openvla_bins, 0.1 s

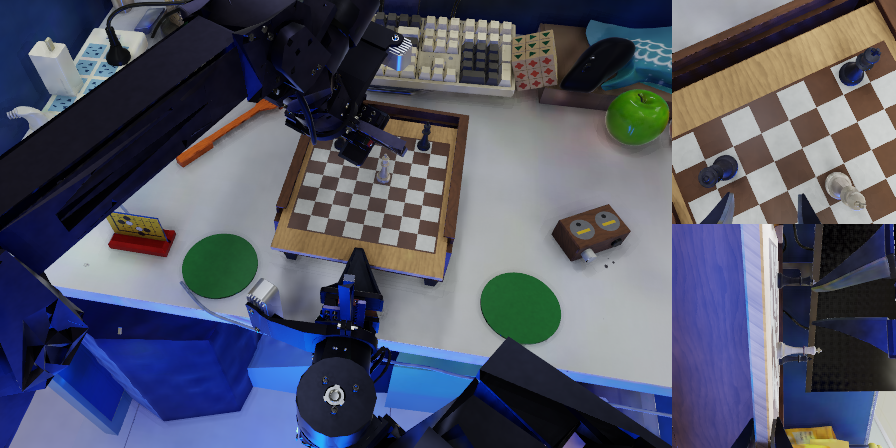R 24 39 600, 14 -81 57, 0 -58 -82, 6. L 19 -98 638, 31 17 94, 80 49 -35, 29. Camera 605, 0 -58 -82

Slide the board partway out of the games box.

126 134 124 128 128 128 0 128 128 128 128 128 128 86
